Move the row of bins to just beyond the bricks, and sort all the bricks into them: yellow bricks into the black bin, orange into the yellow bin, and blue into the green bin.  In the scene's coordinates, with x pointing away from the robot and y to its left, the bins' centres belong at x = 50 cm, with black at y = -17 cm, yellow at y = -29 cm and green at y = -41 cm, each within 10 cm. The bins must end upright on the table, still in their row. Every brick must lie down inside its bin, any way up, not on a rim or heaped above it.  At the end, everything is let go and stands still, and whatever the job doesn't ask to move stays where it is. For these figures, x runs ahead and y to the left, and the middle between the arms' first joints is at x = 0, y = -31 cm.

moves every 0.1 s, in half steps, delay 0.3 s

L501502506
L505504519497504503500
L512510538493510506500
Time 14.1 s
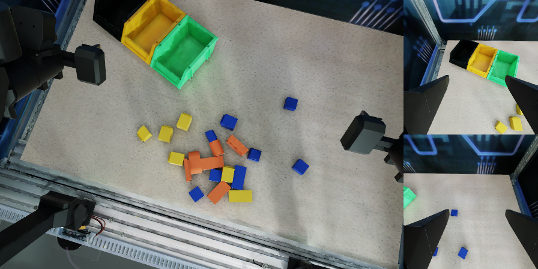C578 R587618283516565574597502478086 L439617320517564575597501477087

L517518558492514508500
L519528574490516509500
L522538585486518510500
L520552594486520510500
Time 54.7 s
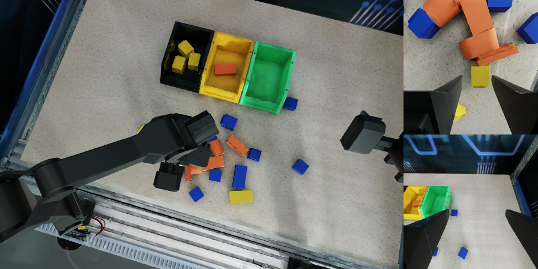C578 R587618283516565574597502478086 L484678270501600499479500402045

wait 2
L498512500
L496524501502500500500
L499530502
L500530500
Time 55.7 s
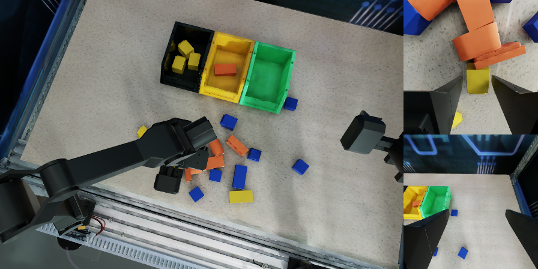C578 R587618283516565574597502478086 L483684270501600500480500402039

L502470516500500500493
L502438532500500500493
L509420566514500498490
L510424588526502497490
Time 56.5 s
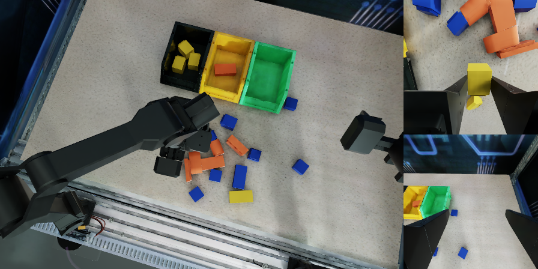C578 R587618283516565574597502478086 L485669284502599511479511403028

L512432604532502496500
L514432602532504496490
L508458562520502497490
L503486520506502499504
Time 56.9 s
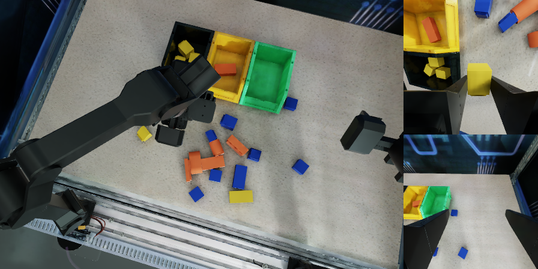C578 R587618283516565574597502478086 L488656304507595532477532408028

hold
hold
L500502500500500500490
hold
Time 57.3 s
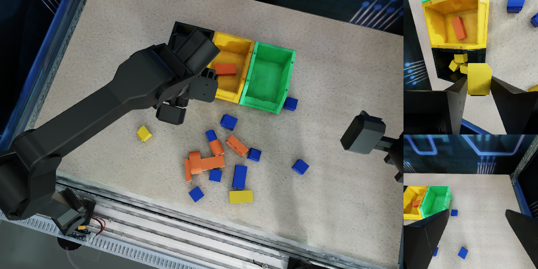C578 R587618283516565574597502478086 L490650315509590542476543413028

L503504512500500500504
L512514538
L523528575
L527548607500500500490
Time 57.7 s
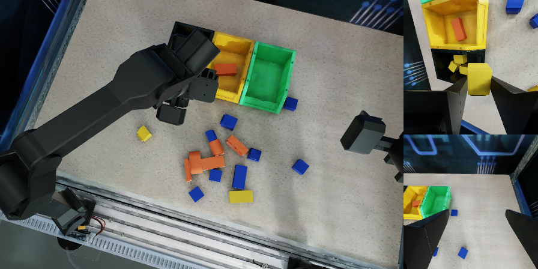C578 R587618283516565574597502478086 L490650315509590542476543413028

L523564622
L516572626500498500504
L505574614
L498564589
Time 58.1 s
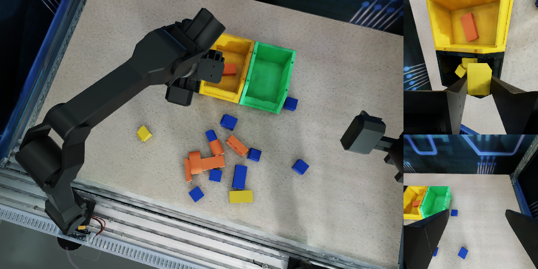C578 R587618283516565574597502478086 L494658331509591541476542413028

L494542557500500500490
L500516523
L503502503500502500504
hold
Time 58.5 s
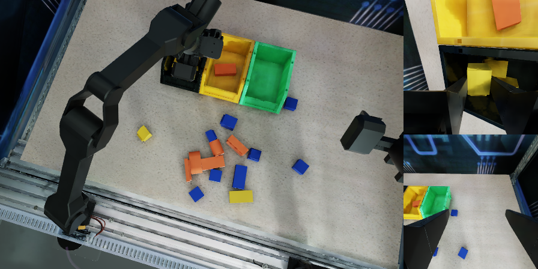C578 R587618283516565574597502478086 L494672351508591541477542412028

hold
L500498502501500498490
hold
L500500500500500500504
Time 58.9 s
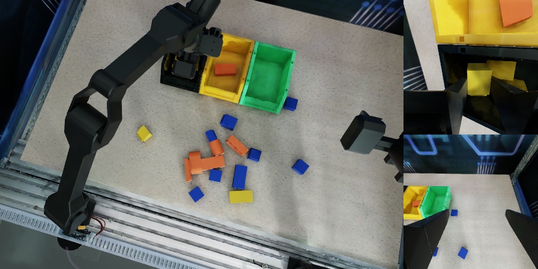C578 R587618283516565574597502478086 L494674353508591541476541412028

hold
hold
L500500502500500500490
hold
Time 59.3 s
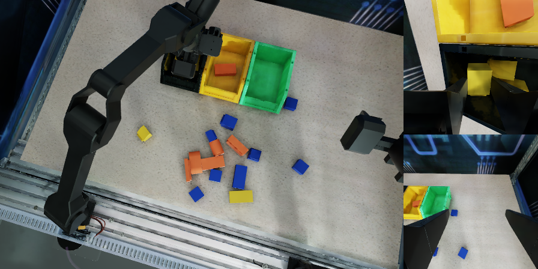C578 R587618283516565574597502478086 L494673353509591541476542412028

L498500500500500500504
hold
hold
L500500500500500500490
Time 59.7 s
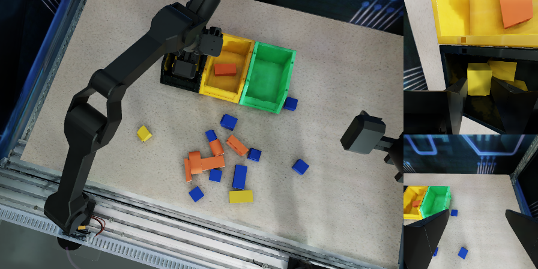C578 R587618283516565574597502478086 L494673353509591541476542412028

hold
L500500500500500500504
hold
L500498500500500500514
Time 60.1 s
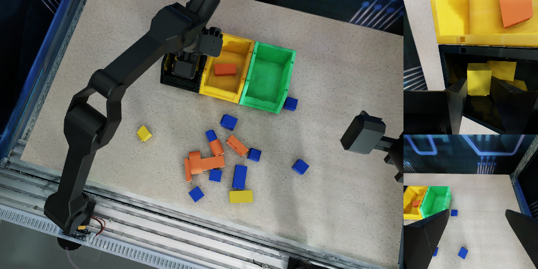C578 R587618283516565574597502478086 L494674353509591541476542412028

L500500500500500500513
L500494498500500500509
L499494494
L496462478
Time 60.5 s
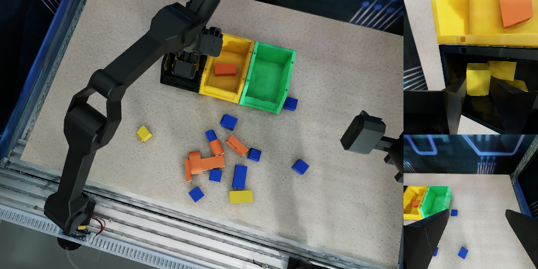C578 R587618283516565574597502478086 L494673353509591541476542412038

L493430465
L479420452493484498500
L469422444486470493500
L478456464489478497500
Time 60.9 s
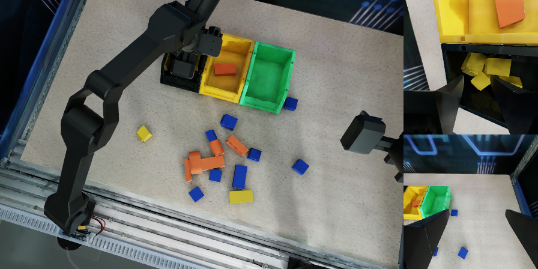C578 R587618283516565574597502478086 L493669350508591541476541412041

L493486489496492499500
hold
hold
hold
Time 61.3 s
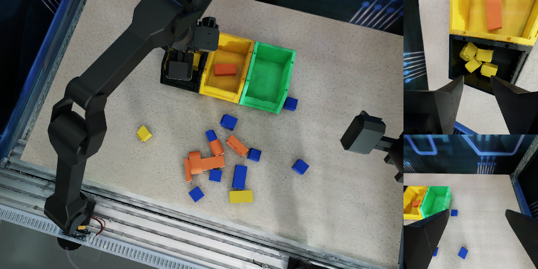C578 R587618283516565574597502478086 L490656343505593536489537408041

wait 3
L498500499
L495506489498496499500
L488508478495488495500
L483512467490484494500
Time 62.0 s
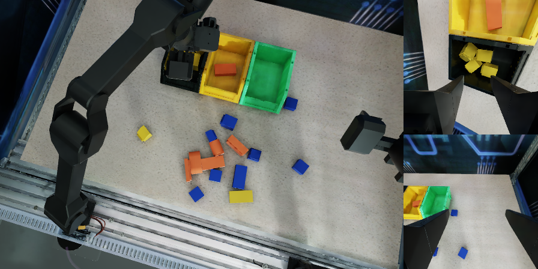C578 R587618283516565574597502478086 L490656343505593536489536408041

L477518458488480493500
L472522447486476493500
L464526439483470492500
L459528430483468492500
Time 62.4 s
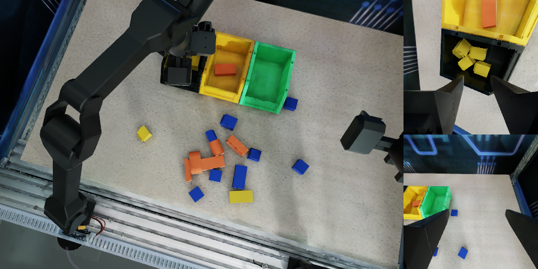C578 R587618283516565574597502478086 L487658338504595532497532405041

L457532420482466492500
L452536417482466494500
L451538414480466495500
L450540412481464497500
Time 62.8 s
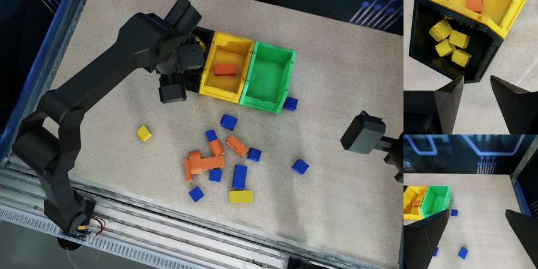C578 R587618283516565574597502478086 L480663325503597523519522404041

L448540412483464496500
L449540416485468498500
L453536421487470499500
L457530430487474499500
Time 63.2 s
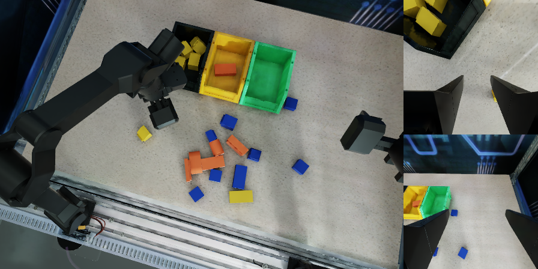C578 R587618283516565574597502478086 L470670307501599511542509410041

L467526443490478501500
L476520457492484500500
L485512475496492499500
L494504491
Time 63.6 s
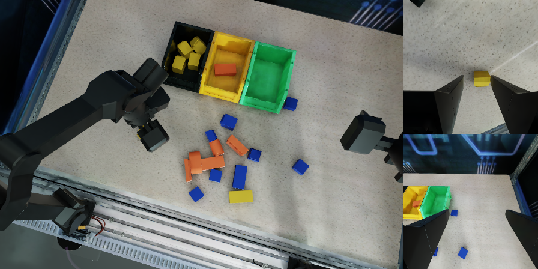C578 R587618283516565574597502478086 L461676292501600502560502420041

hold
hold
hold
hold
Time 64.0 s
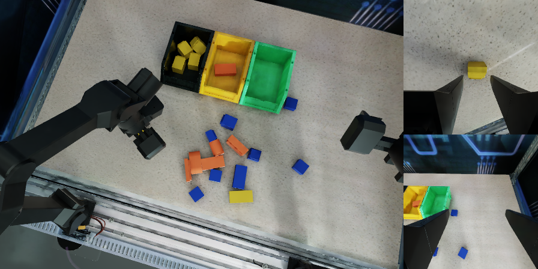C578 R587618283516565574597502478086 L458678288501600500564499423041

L500504498
L500510500
L502514500
L502516500
L502522500
L500526500
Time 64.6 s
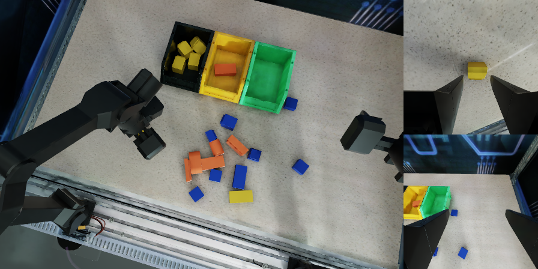C578 R587618283516565574597502478086 L458679288501600500564500423041

L500528500
L500528500
L500518500500500502480
L500508500500500502480
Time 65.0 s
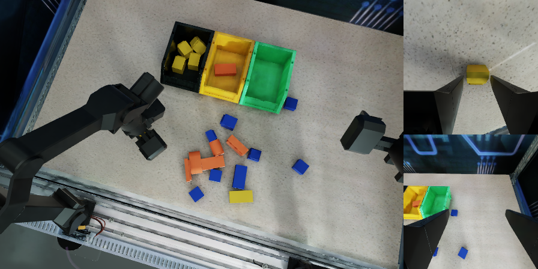C578 R587618283516565574597502478086 L459683288501600500564500423041

L500502500500500500492
L500502500500500500493
L508470514500500500493
L514438529500500500493
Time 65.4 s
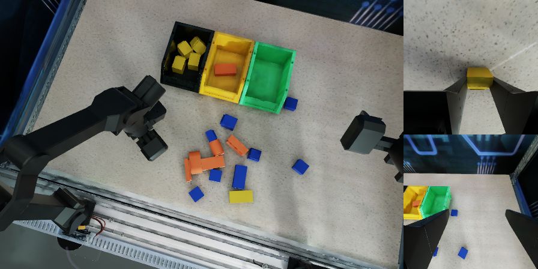C578 R587618283516565574597502478086 L459686288500600500564500423028

L530422558510486499490
L536426575520472499490
L544428590527466499504
L542432590525466500500
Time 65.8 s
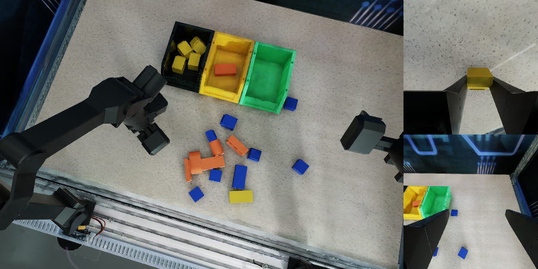C578 R587618283516565574597502478086 L461679292501600501565500424028

L544434590525466500500
L546434591524466498500
L527460555516480498500
L509486518506492500500
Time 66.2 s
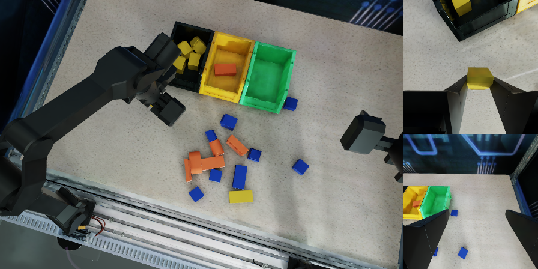C578 R587618283516565574597502478086 L469665310498598518580512441028

L498504499
hold
hold
hold
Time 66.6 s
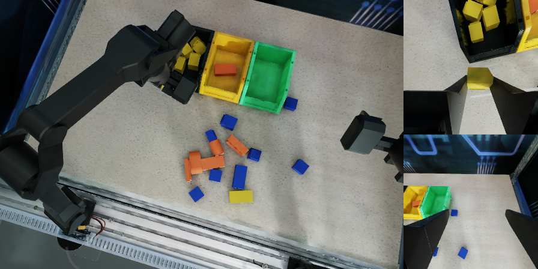C578 R587618283516565574597502478086 L474659319495596526586517452028

hold
L509504520503498497500
L538516567511490487500
L564534620519482479500
L577546656527476470500
L571554662529474470500
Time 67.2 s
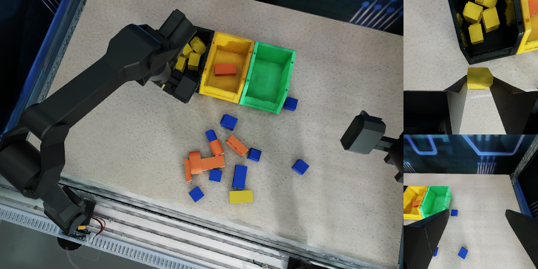C578 R587618283516565574597502478086 L476660322497596528587517454028

L554550637524478473500
L533534589516486483500
L515516535506494492500
L506508507501500498490
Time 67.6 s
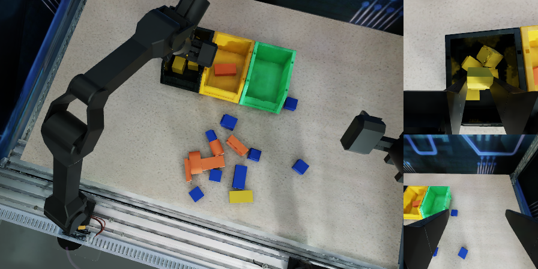C578 R587618283516565574597502478086 L489671351508589545595507471028

hold
L500498500500500500504
hold
hold
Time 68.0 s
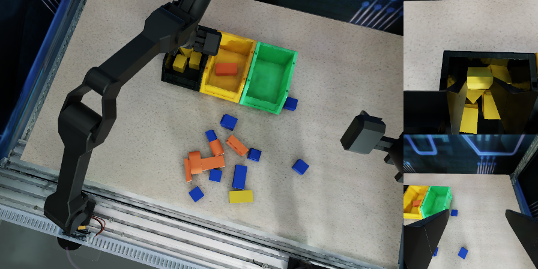C578 R587618283516565574597502478086 L491674358510586550597503475028

hold
hold
hold
hold
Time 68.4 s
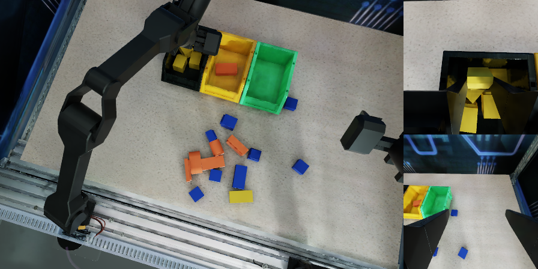C578 R587618283516565574597502478086 L492674358510586549597503475028

L500500500500500500514
L501500498500500500513
L499496496500500500509
L499492496
L495460479
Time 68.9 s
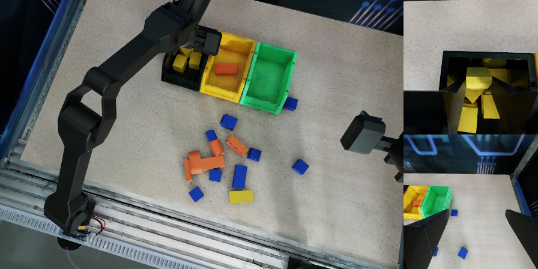C578 R587618283516565574597502478086 L492674358510586549597503475038

L490434461
L497422431485492500486
L500424411471482499486
L501454438479486499500
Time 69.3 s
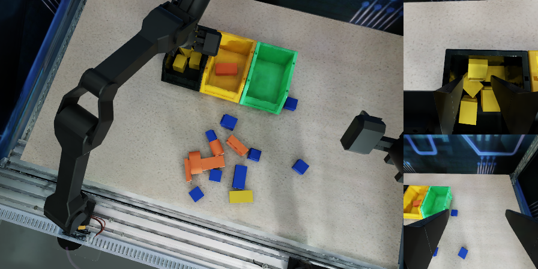C578 R587618283516565574597502478086 L491669355510587549597503475041

L499484482494494500505
L500504502
hold
hold
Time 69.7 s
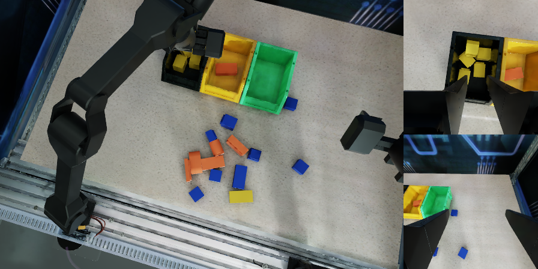C578 R587618283516565574597502478086 L491657343507592539599500483027

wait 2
L504500493
L515506471495498497500
L534514440490498494500
L547522409485496491500
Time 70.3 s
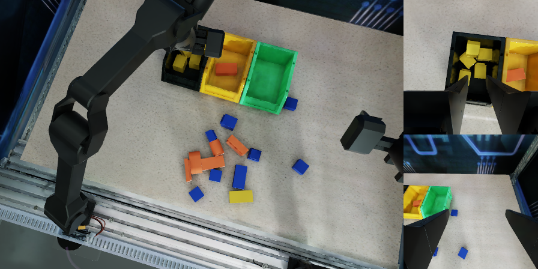C578 R587618283516565574597502478086 L491657343506592539599500483027

L549528384481492490500
L545536362478490493500
L538538344476488494500
L525542332476486496500
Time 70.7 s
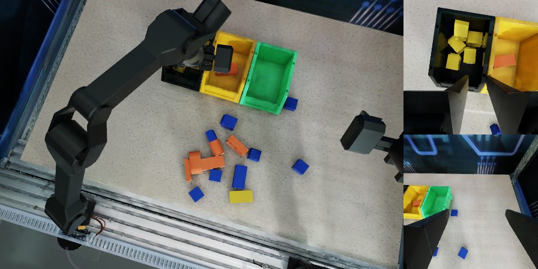C578 R587618283516565574597502478086 L498660330509594533599496486027

L507544329475486498500
L490544333476486502500
L474542344477486506500
L462540359481486507500
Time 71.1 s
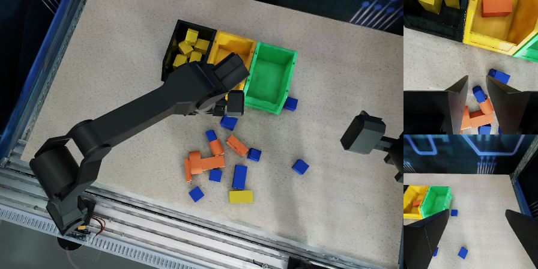C578 R587618283516565574597502478086 L504667298509598518600491496027

L456534379483486506500
L459528403487488507500
L465522428491490506500
L477514458495496503500
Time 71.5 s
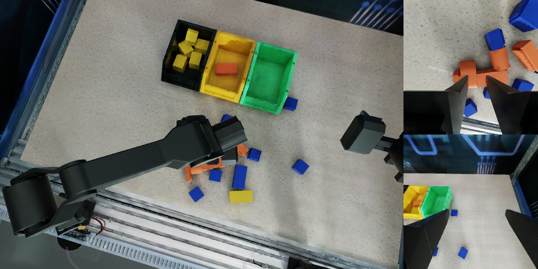C578 R587618283516565574597502478086 L499675268504600505600496507027

L490504484
hold
hold
hold
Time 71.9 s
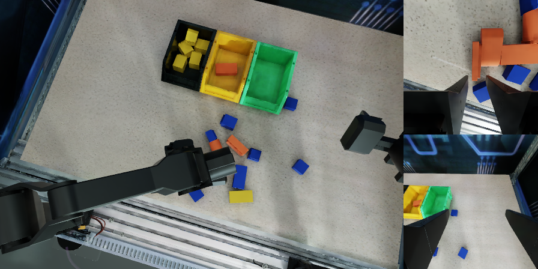C578 R587618283516565574597502478086 L492678256500600500599500513027

hold
L502512500
L502524500502498500500
L500526500
L500522500
L500514500500502502480
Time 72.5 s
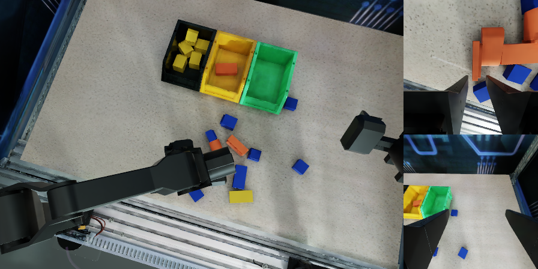C578 R587618283516565574597502478086 L492679256500600500599500513027

L500506500500502502480
L500502500500500500492
hold
L500460500
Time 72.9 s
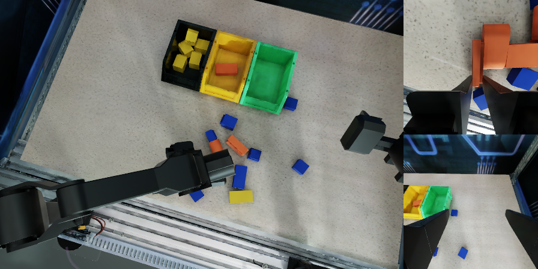C578 R587618283516565574597502478086 L493683255500600501599500513013

L498422500
L512410530507490488490
L525420558517482477490
L533430578522476472490
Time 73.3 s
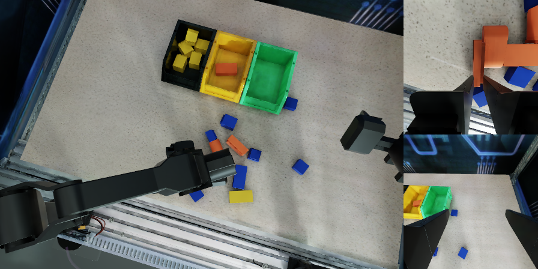C578 R587618283516565574597502478086 L493679256500600501599500513011

L534434582522476472490
L532438585519476470490
L534438584519476470490
L521464550512486482490
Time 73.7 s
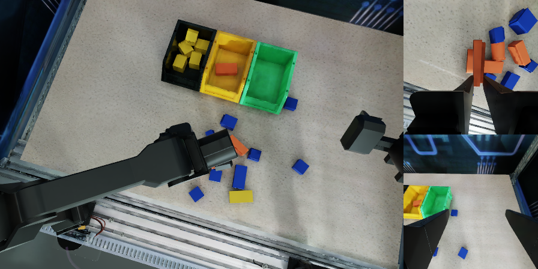C578 R587618283516565574597502478086 L498663267513598512596484523011

L506486517505496495490
hold
hold
hold
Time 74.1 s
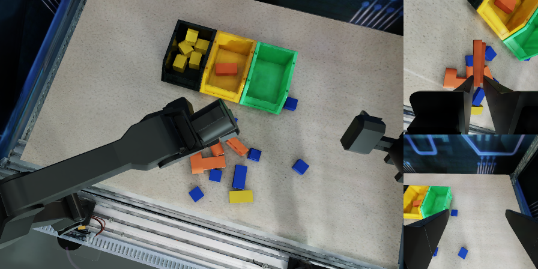C578 R587618283516565574597502478086 L503655280525593525588467533011

hold
L511502512501498496490
L535510549504496491490
L562524598507494486490
L578536643510492483490
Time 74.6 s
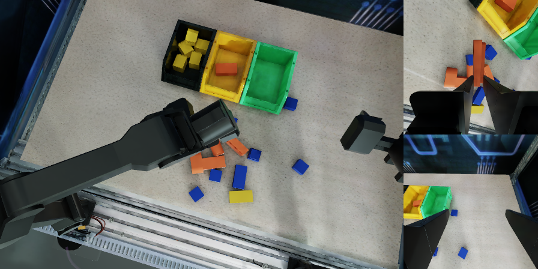C578 R587618283516565574597502478086 L503655280526593525589467533011

L575552671512490481490
L561558682515490480490
L540560671516490481490
L522554641513492486490
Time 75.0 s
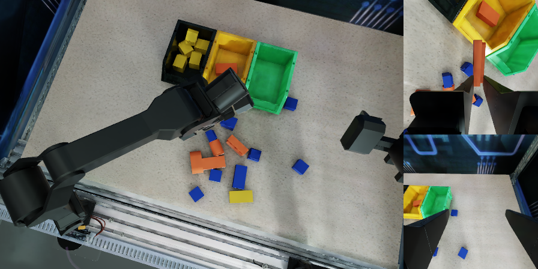C578 R587618283516565574597502478086 L515661301533589531583457535011

L508538589508496492490
L503514534
L501502506
hold
